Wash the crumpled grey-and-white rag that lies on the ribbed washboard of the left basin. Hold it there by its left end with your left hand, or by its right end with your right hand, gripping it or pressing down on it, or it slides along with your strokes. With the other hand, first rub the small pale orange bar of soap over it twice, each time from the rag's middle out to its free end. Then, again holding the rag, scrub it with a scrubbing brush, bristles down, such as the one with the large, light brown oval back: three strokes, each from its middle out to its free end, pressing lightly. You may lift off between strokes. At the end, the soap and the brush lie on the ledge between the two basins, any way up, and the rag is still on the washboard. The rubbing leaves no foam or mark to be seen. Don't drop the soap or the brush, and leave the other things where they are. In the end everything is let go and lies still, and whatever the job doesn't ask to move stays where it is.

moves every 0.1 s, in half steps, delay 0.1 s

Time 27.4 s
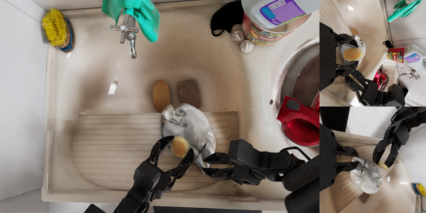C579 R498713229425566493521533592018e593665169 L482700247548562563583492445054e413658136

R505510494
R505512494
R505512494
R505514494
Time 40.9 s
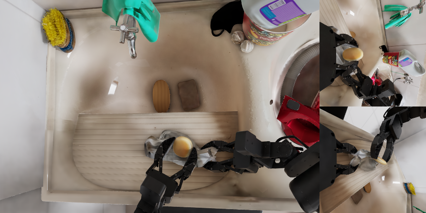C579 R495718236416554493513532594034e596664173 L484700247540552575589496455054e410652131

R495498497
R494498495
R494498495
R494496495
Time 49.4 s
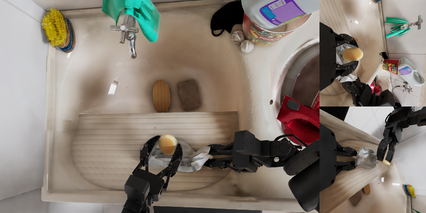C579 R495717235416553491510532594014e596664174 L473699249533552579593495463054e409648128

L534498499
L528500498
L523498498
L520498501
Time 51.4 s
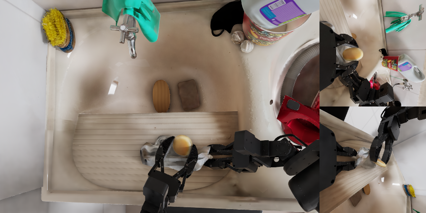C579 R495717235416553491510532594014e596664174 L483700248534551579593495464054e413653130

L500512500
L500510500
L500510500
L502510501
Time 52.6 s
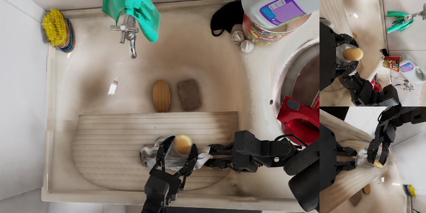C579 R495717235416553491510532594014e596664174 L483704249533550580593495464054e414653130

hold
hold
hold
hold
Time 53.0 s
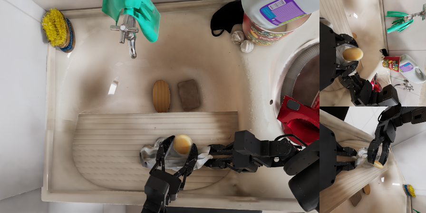C579 R495717235416553491510532594014e596664174 L483704249533550580593495464054e414653130

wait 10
L495476491499490493490
L489452481497480487490
L491460482499482488490
L495482487500488491490
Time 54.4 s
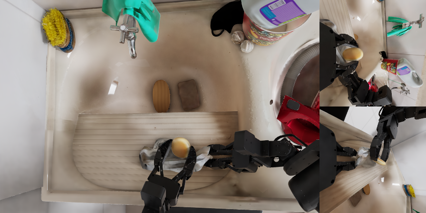C579 R494717235416553491510532594014e596664174 L482700247530550581595491471054e416650126

L495496488501492494490
L495496488501492494490
L493496488499492493490
L495496488500492491490e489486495
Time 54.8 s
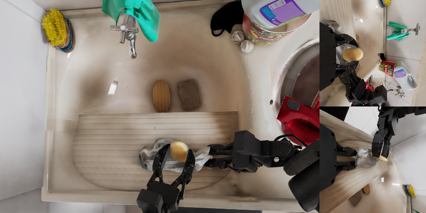C579 R494717235416553491510532594014e596664174 L481698244527548584596486477054e417646122

L494498495502494496490e486494502
hold
hold
L501496503
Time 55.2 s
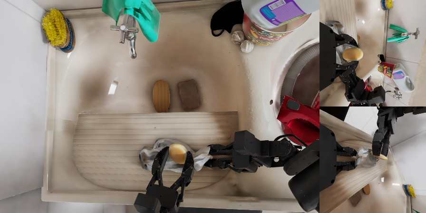C579 R494717235416553491510532594014e596664174 L480698243525547585597483481054e416645122

L501496503
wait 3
L500502500
L500506500
L500510500
L500512500
L500512500
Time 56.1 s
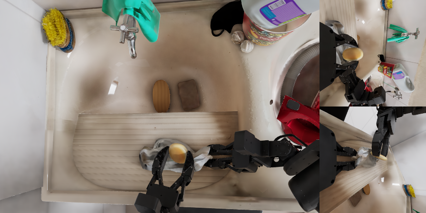C579 R494717235416553491510532594014e596664174 L480698243525547585597483481054e416645122

L501512498
L501512498
L501512498e492504507
L500514500e492504507
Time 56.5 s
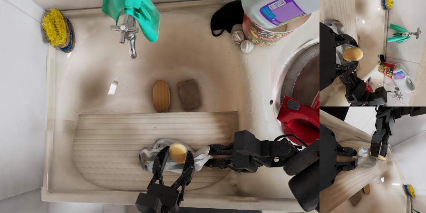C579 R494717235416553491510532594014e596664174 L480700243525546585597483481054e416646122

L501514498
L500514496
L500500500
L500500500500500500490
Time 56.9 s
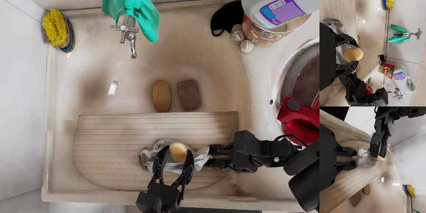C579 R495717235416553491510532594014e596664174 L480701243525546585597483481054e415646123

hold
L499504497
L501504498
L501504498
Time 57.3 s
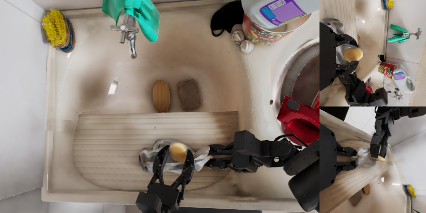C579 R495717235416553491510532594014e596664174 L480701243525546585597483481054e415646123

L497506496
L493508496
L483510494498502504490
L473512496
L464514496497500505490
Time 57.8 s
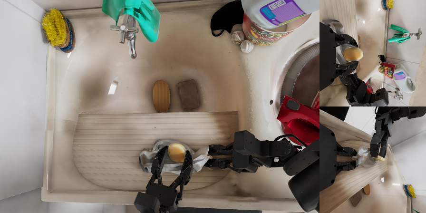C579 R494717235416553491510532594014e596664174 L479701243525546585597483480054e414645123

L462514495497502505490
L457516497498502508490
L453520501497500510490
R505504503 L448526501496500512490
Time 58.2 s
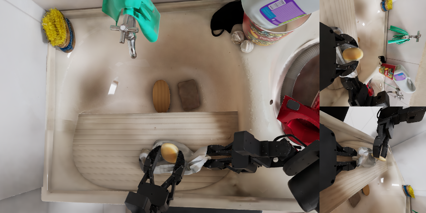C579 R494717235415553491510532594014e596664174 L473702243526546585597485479054e410643123

R505504503 L453526497495502511490
L460520496496502507490
L464512500499500506490
L476512499
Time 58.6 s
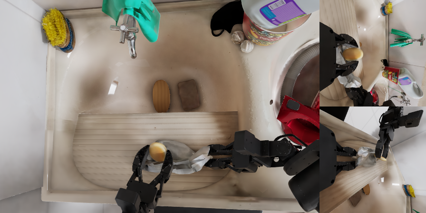C579 R494717235416553491510532594013e596664174 L465705243524549584597490478054e406640123

L480510499498502504490
L479512498
L478512500
L483512498498500504490
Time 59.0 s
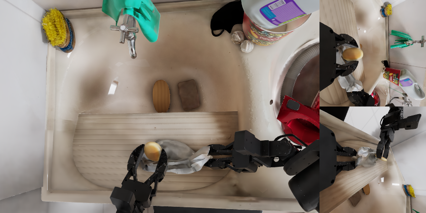C579 R494717235416553491510532594013e596664174 L461706244523550584597492478054e404639124

L484512497
L484512497
L482512496498500504490
L482512496
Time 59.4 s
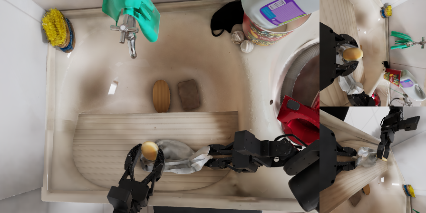C579 R494717235416553491510532594013e596664174 L459707244523550584597493478054e404639124

L488510496
L496506498
L499504497
L498504499
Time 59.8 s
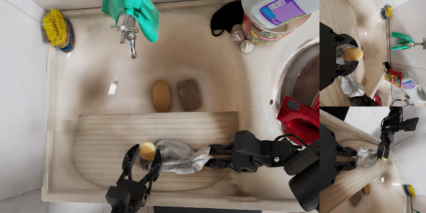C579 R495717235416553491510532594013e596664174 L456708244522550583597494478054e403638124

L500500500
hold
hold
hold
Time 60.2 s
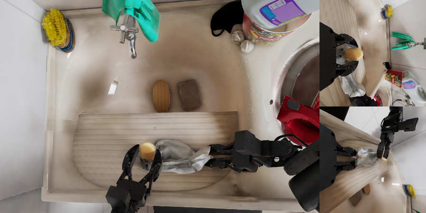C579 R495717235416553491510532594013e596664174 L456709243522551583597494478054e403638124

hold
hold
hold
hold
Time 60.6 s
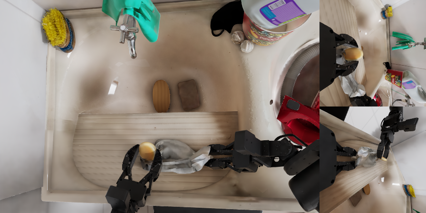C579 R495717235416553491510532594013e596664174 L456709243522551583597494478054e403638124

hold
hold
hold
hold
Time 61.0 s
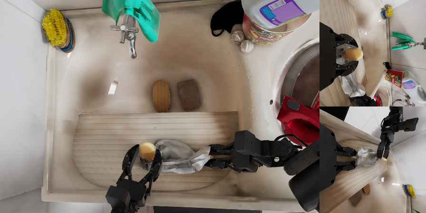C579 R495717235416553491510532594013e596664174 L456708243522551583597494478054e403638124

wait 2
L514462503501500498490
L529424505500498496490
L552434503503496490490
L566466497504496487490
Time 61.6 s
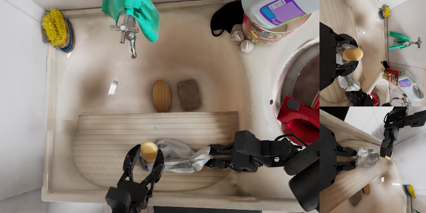C579 R495717235416553491510532594013e596664174 L460700244522551583597492478054e403637123

L571486492501496485490
L539492497500498491490
L532500498
L536506500502498496490
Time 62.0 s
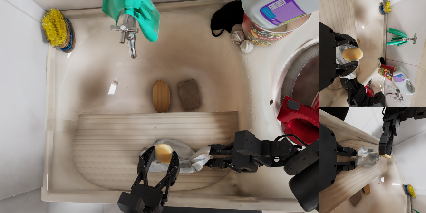C579 R495717235416553491510532594013e596664174 L471697243525548584597486480054e408640122

L539508497503498495490
L531508500
L525506499499498497490
L520502501
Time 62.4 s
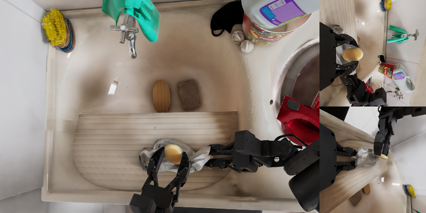C579 R495717235416553491510532594013e596664174 L478698242525547585597484480054e411644123

L518504500
L513504500501500498490
L507508499
L503512499
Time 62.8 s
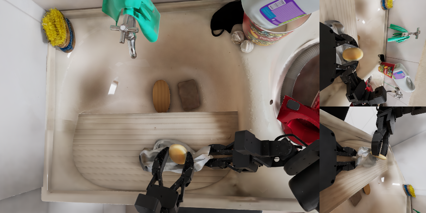C579 R495717235416553491510532594013e596664174 L480699242525547585597483481054e413645123

L503514499
L503514499
L503510499
L501506498
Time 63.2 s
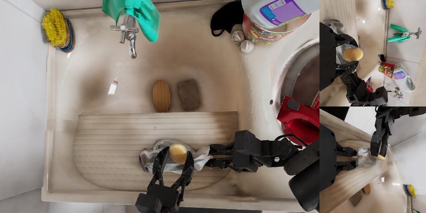C579 R495718235416553491510532594013e596664174 L480700242525546585597483480054e414646123

L501504498
L503504499
L501504498
L501504498
L501504498
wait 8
L497502501
L494502499
L482504500501500503490
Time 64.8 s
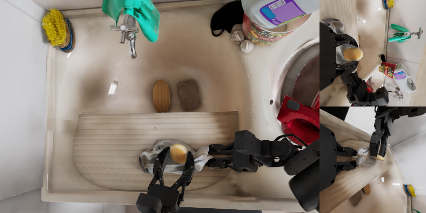C579 R495718235416553491510532594013e596664174 L480701242525546585597483481054e414646123

L471506499
L462510499499500506490
L461512498498502508490
L455512500497502510490
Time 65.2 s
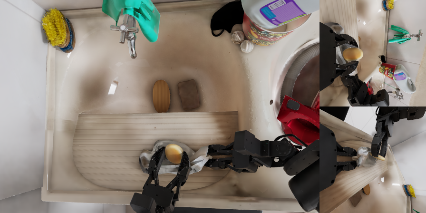C579 R494717235416553491510532594013e596664174 L476702242526546585597483480054e411644123

L451514500497500510490
R505504503 L447520499499500511490
R505504503 L451522496497502510490
L457520497497502510490
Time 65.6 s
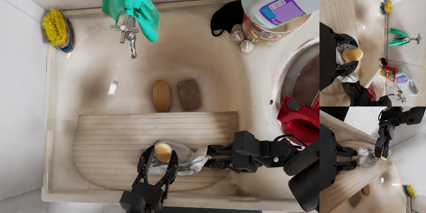C579 R494717235416553491510532594013e596664174 L468704243524548584597488479054e407641124

L462508504501502507490
L476508504
L479508503500500504490
L477510502
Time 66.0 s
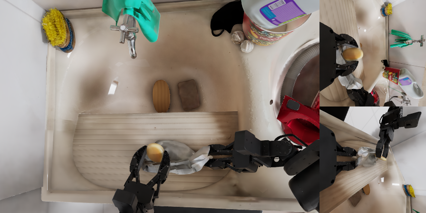C579 R495717235416553491510532594013e596664174 L463706243524549584597491478054e404639124

L475510501
L480510499500500504490
L483510498
L483510498499502506490
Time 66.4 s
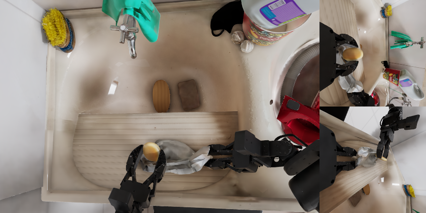C579 R494717235416553491510532594013e596664174 L460707243523549584597492478054e403638124

L481512497499502506490
L481512497
L486510497
L493506496
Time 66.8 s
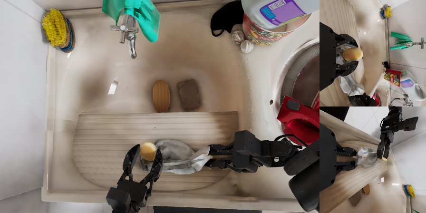C579 R494717235416553491510532594013e596664174 L457708244522549584597494478054e402638124

L497502496
L498502499
hold
L500500500
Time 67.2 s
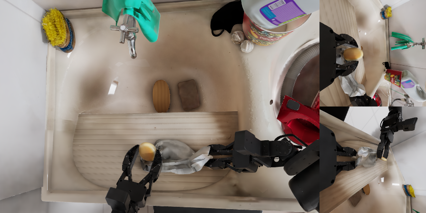C579 R494717235416553491510532594013e596664174 L456708243522550584597494478054e402637124

hold
hold
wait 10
L510460516500494500490
L518420531500490500490
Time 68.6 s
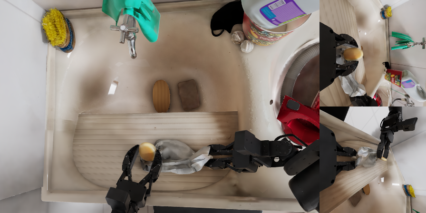C579 R495717235416553491510532594013e596664174 L456708243521551583597495478054e402638125

L539420548502498496490
L549446555500508496490
L548460557501510498490
L550464561503512499490
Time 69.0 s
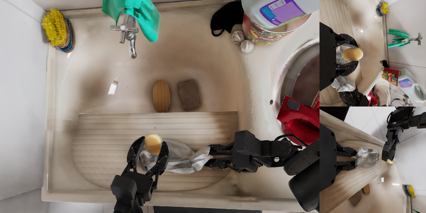C579 R495717235416553491510532594013e596664174 L464698251523554581597494476054e404646130

L556474559498514499490
L556476559500516500490
L555472561503516499490
L556480559499516497490
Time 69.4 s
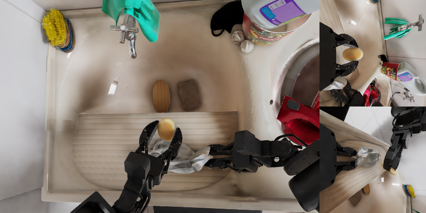C579 R495717235416553491510532594013e596664174 L474696260531557576594495466054e408661145

L556482559498516499490
L556482559500516500490
L558482558500518500490
L559484556498518499490
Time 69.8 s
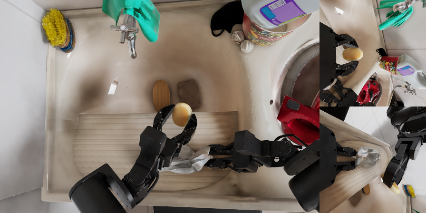C579 R495717235416553491510532594013e596664174 L485695270540560570589494454054e415671165

L560484554497520501490
L565486550497524501490e510502616
L557486544497520501490e498492604
L549492537498524504490
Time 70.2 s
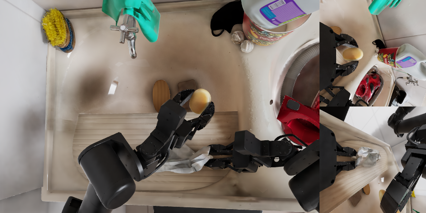C579 R495717235416553491510532594013e596664174 L498694279550563560580492441054e419673186

L557496528496532504490
L557498519495534506490
L556496514496536504490
L550500507496536504490e479448592
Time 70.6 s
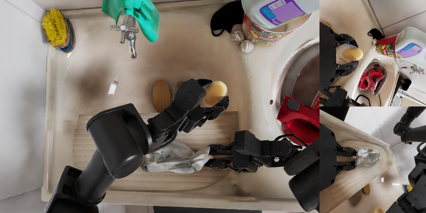C579 R495717235416553491510532594013e596664174 L509694283560567544565491425054e418668206

L545502504496534507490
L543502499496534507490
L545502495496536507490
L544504493498536508490
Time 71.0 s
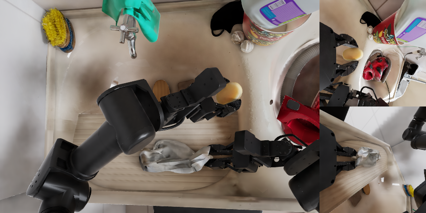C579 R495717235416553491510532594013e596664174 L517696282565571526547489412054e416659220

L542504492498534508490
L541506489498534508490
L544506488498536508490
L546508485500536509490
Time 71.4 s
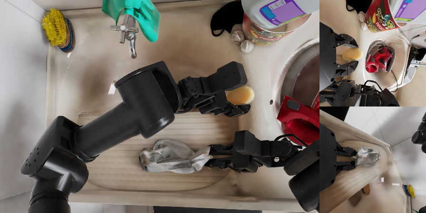C579 R495717235416553491510532594013e596664174 L525698279565576506524488404054e419649233

L546510485502536510490
L544514479502536510490
L538514481502534510490
L526508488501522507490
